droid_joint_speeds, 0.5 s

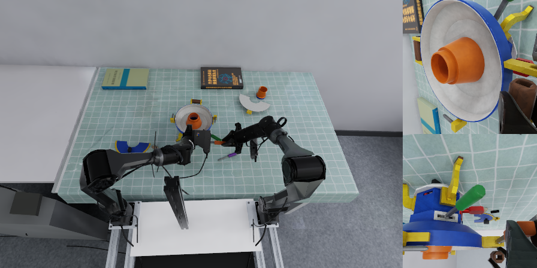R joints 4 88 -48 53 57 71, 267 -131 144, 7 70 -71, -100 10 0, 16. L joints -67 92 -60 54 50 -2, 278 22 163, 70 -8 -71, -71 6 -70, 19. Camera -194 -8 968, 52 -2 -85, -1 -100 2

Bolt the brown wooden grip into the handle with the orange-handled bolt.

[0.00, 0.00, 0.00, 0.00, 0.00, 0.00, 1.00, 0.00, 0.02, 0.02, 0.03, -0.03, -0.05, 1.00]
